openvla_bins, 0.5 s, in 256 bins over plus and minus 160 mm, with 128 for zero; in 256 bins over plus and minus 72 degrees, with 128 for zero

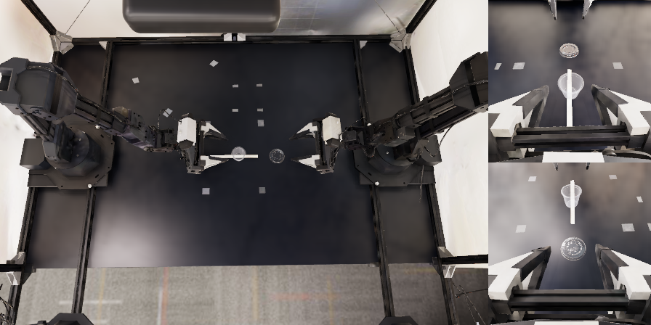R 145 -40 957, -88 14 45, 0 -95 30, 56. L -57 -38 956, 92 10 39, 2 96 -29, 57. Camera 975, 0 -29 -96

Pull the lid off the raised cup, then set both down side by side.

131 125 119 129 127 129 254 125 125 119 128 128 128 255
